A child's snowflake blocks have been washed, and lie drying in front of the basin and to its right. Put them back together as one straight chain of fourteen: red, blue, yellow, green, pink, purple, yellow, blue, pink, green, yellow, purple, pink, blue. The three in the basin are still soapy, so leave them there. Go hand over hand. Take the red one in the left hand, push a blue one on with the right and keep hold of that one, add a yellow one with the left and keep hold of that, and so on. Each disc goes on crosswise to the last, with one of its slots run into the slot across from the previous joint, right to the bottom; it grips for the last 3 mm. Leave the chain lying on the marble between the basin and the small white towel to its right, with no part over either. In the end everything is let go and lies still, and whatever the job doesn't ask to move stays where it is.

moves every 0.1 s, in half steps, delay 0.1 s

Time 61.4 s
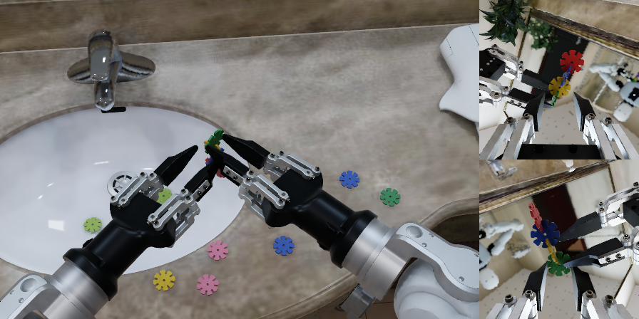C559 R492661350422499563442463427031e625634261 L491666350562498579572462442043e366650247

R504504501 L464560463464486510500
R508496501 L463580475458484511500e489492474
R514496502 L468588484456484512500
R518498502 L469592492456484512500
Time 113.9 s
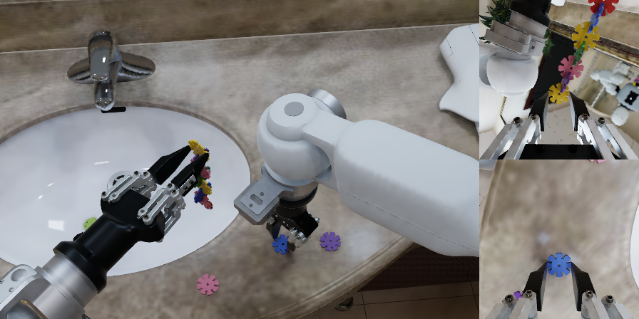C559 R516739356500600500428500569031e587641300 L488669354563501578572462442031e366649247

R502502498500500500487
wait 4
R500484498506496501490
R500468500512492504490
R496444501523486507490
R495428507531482508490e560454475
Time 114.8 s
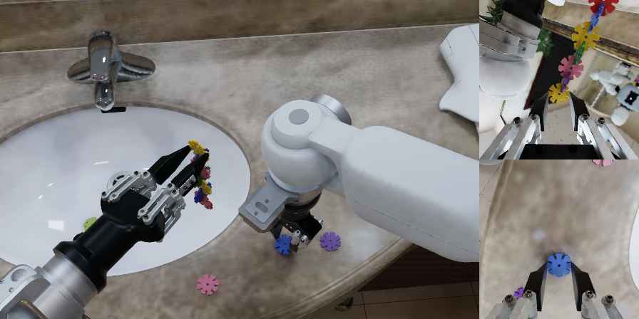C559 R517736355499600506425495566031e591640298 L488669354563501578572462442031e366649247

R494422501533478510490e563452468
R496422501535478509490
R496424498535478509490
R493424495533478510490
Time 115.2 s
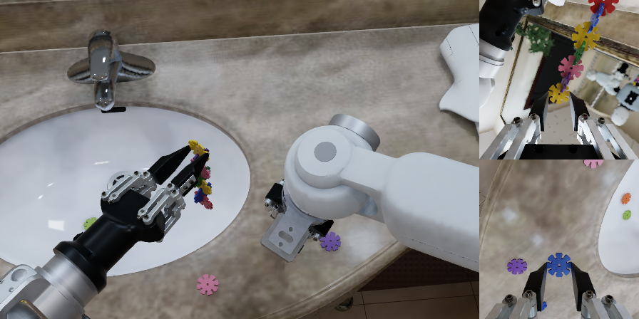C559 R516719356489594532417474549031e604632290 L488669354563501578572462442031e366649247

R495426495533480510490
R495426495533480508490
R495426493533478508490
R495424493533478510490
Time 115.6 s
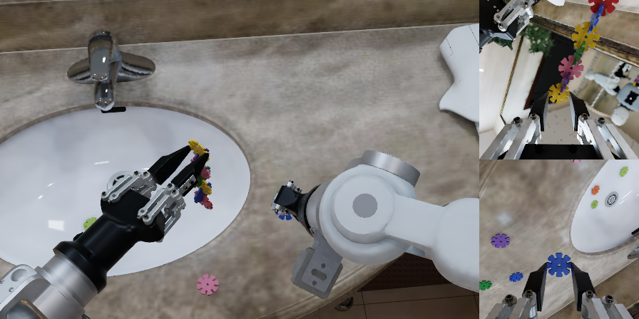C559 R515704355477583551413459527031e615628280 L488669354563501578572462442031e366649247

R497428494533480510490e547492435
R497430494533480508490e541494435
R495432489531480508490
R497428492531480508490 Le503510494
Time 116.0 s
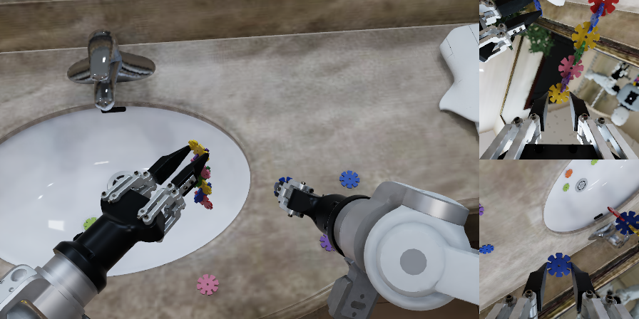C559 R514690354463567565414450503031e623625267 L488669354563501578572462442031e366649247

R497428494531480510490 Le503510494
R499432494533480508490
R499436492531482508490
R499436492531482508490
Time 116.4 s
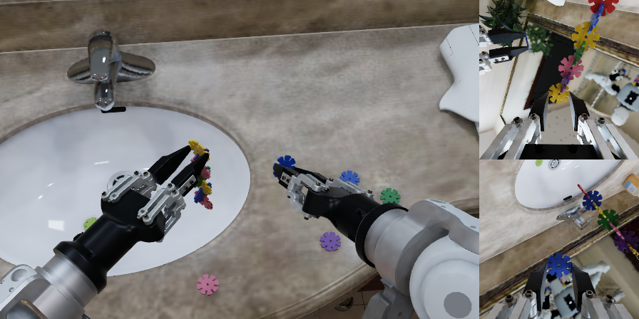C559 R512675353449547572419446478031e629622255 L488669354563501578572462442031e366650247

R495434495533480508490
R493436495531480508490
R486438498531482508490
R480440499531482508490
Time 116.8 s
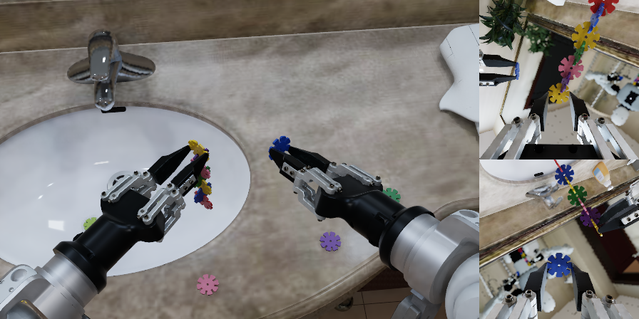C559 R510662351437528572426449456031e631619249 L488669354562501578572462442031e366650247

R460456499531482508490 L506500499
R449468502531482508490 L510500497
R462488499517488506490e491528525 L506500497
R467500502512492504490e489532525 L509502495
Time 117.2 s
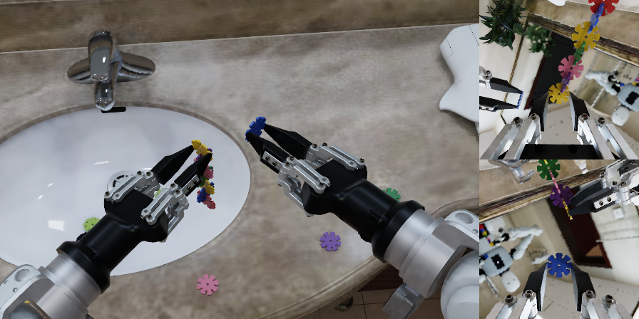C559 R503654350427509568435457437031e630622252 L489669354563500578572462442031e367651247

R462500501514492504490 L511502495
R458502501511492506490 L513502494
R467500502508494503490 L509502495
R478508501 L509502495
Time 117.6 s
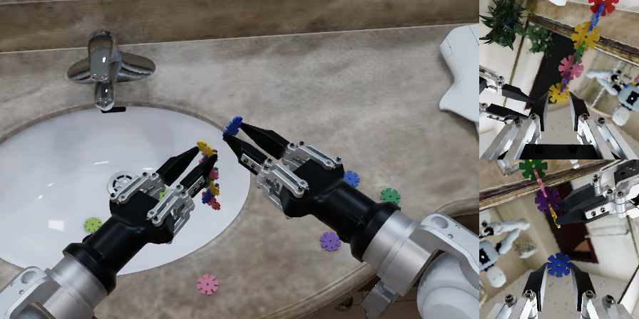C559 R496654350424502565440462430031e627627257 L491669353563500578572462442031e367652248

R486510502 L506502497
R488512500 L504502497
R488510500 L504502497
R488510500 L504502497
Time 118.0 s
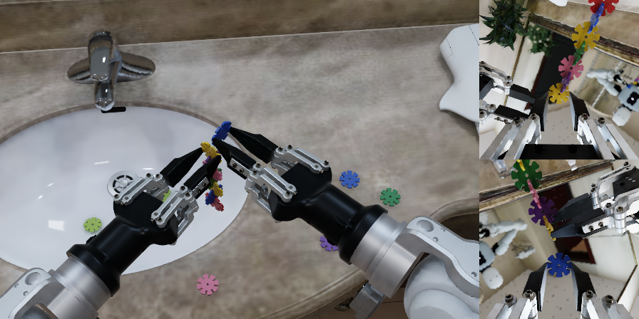C559 R494657350423501564440462429031e626629260 L492669353562500578572462442031e368652248

R490510503 L504502497
R490508503 L504502497
R494502501 L504502497
R496498499 L502502496
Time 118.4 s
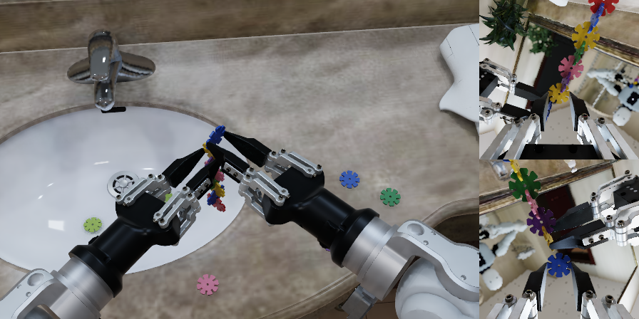C559 R492659350423501564440462429031e625631261 L493669353562500578572462442031e368652249

R498496502
R498496502
R498496502
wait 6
R500506498
R500510498
R498518498
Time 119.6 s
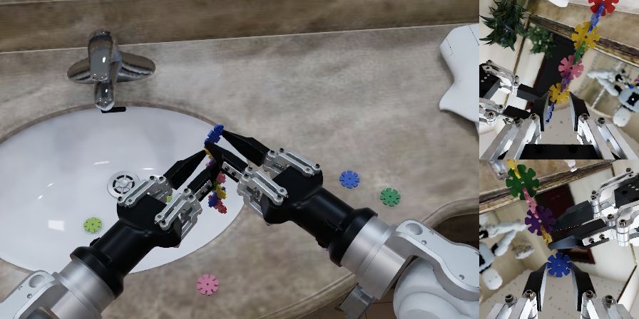C559 R492659350423501564440462429031e625631262 L493669352563501578572462442031e368652249

R498522498
R501518496
R501516496 L500496500
R501520496 L500492500502500498490
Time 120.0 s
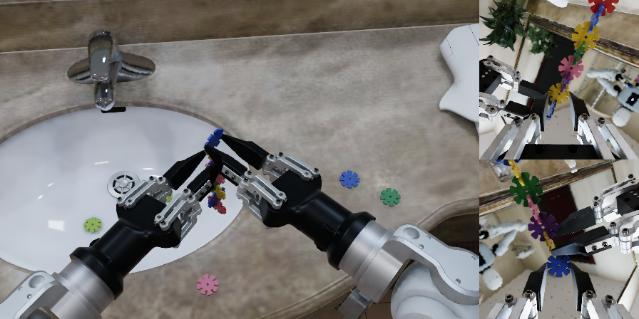C559 R492661350423500564440462429031e625632262 L493670352562501578572462442031e368652249

R501518496496500499490 L500492500
R501520494 L502486500
R503524494495500495490e501512490 L502480502504500497490
R503524494497500496490e501512490 L502478502506500497490
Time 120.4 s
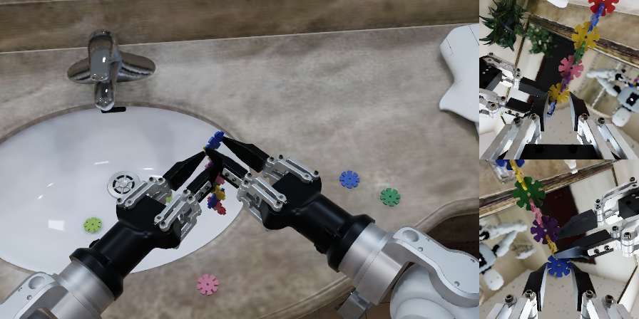C559 R492662350423501564440462429031e624632262 L493670352562501578573462443031e368652248

R502522496 L502478500506500497490
R504522499 L502480502
R506520499 L502482502
R506518499 L502482502
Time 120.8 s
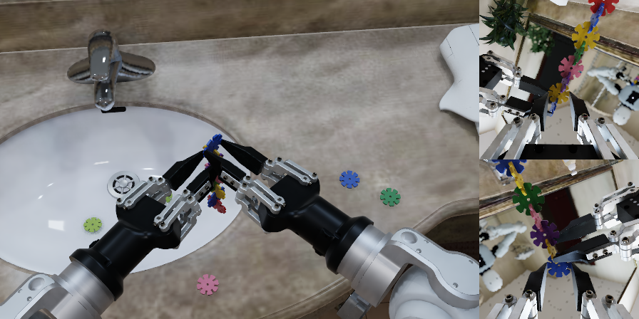C559 R492662350423501564440462429031e624634261 L493669352562500578573463442031e368652248

R504518499 L502482502
R504516499 L502484502
R504516499 L502484502
R504518499 L502486502
R504518499 L500488500
R504520499 L500490500
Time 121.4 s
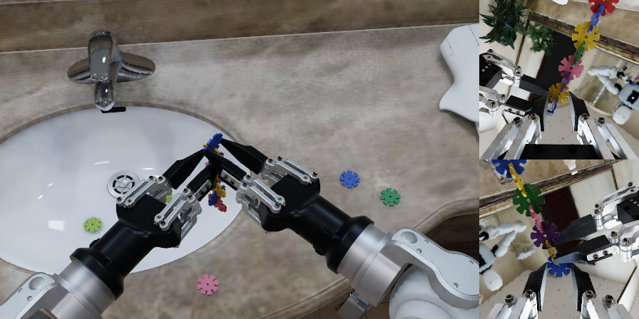C559 R492662350423500564440462429031e625634261 L493669352562499578572462442031e368653248

R504520499 L500492500
R504522499 L500492500
R504522499 L500494500
R504522499494500497490 L500494500
R504524497494500497490 L500496500
R504524497495500495490
R504526497495500495490
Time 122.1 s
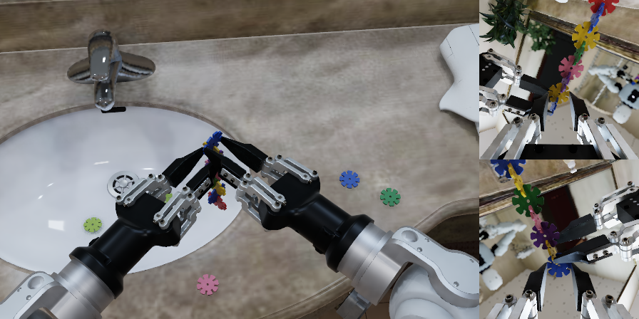C559 R492661350423500564441462429031e625634261 L493668352562498578572463442031e368652248

R504526497495500495490
R504526497494500497490
R504526497494500497490
R504516499496500498490 L502510500498500502505
R502506500498500500490 L502520500496500503500
R502508500 L500518500496500503514
R502512498 L500518498496500503514
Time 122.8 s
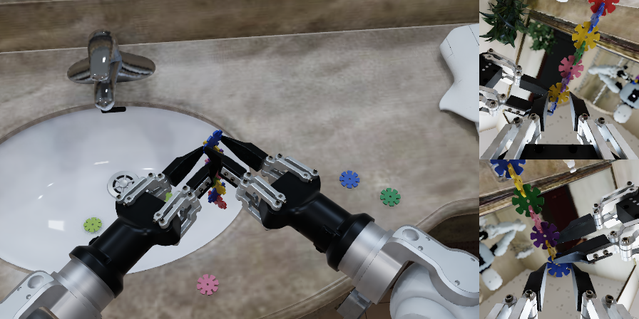C559 R492661350423500564441462429031e625634261 L493667353562498578572463442034e368652248

R500510498 L492524487494500503510
R500512498 L487528474494502503500
R500512498 L477536461485500506500
R500510498 L466546453474496511500
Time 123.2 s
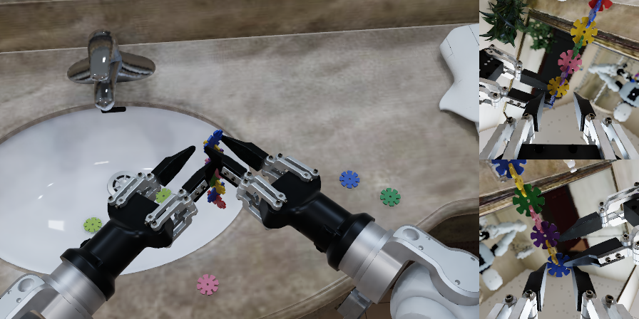C559 R492661350423500564441462429031e625634261 L490666349562499579573463442043e366649245

R502510498 L464566463463492517500
R504500501 L465582477457490521500
R508500503e501508490 L467586488457490521500
R509500505e502508488 L469590494457488521500
